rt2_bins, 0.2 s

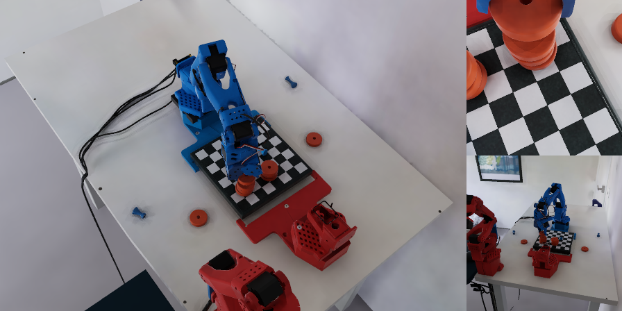R 223 -60 88, 2 1 -100, -47 -88 -2, 33. Camera 630 -405 931, -45 35 -82, 60 80 1

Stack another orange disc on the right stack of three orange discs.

0 127 128 123 128 128 128 190
